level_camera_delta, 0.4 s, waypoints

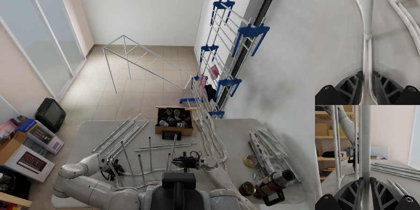R 114 1032 410, -100 0 7, 7 0 100, 11. L -254 1183 382, 53 85 -3, -6 0 -100, 14. Camera 1196, 1 74 68, 100 -1 0

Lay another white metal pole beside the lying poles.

R496498535505504465489 L500500500500500500486
